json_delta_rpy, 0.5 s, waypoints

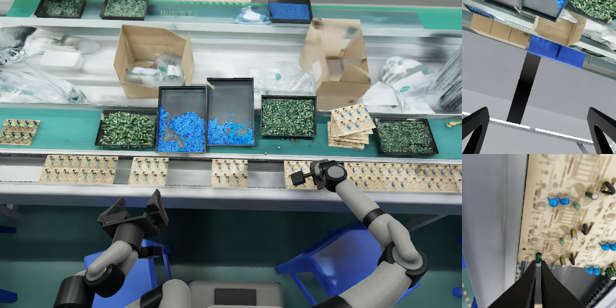R 487 -293 12, 3 -17 -98, 98 18 0, 5. L 277 255 380, 93 3 -37, -15 94 -30, 89. Camera 42 46 1064, 47 0 -88, 3 -100 2

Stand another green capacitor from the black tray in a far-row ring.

{"right": {"position": {"x": 47.8, "y": 18.6, "z": 31.6}, "rotation": {"roll": -3.6, "pitch": -1.9, "yaw": -5.8}, "grip": 0.00}}
